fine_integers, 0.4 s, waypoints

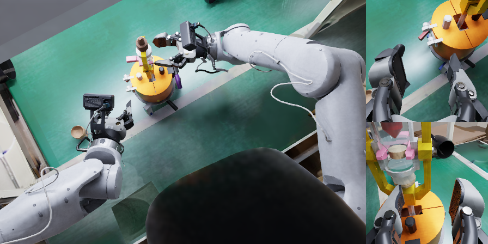R 553 -43 273, 28 96 0, 96 -28 -1, 62. L 450 110 266, 79 -36 -50, -41 -91 0, 51. Camera 192 19 1037, 18 -7 -98, -37 -93 0
55291,-4266,27296,-14125,-10563,-14101,6176,44971,11034,26575,24961,-5409,14366,5079

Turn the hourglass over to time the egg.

54445,-6924,27854,-14143,-10670,-14014,6161,44988,11033,26585,24841,-5322,14481,5016
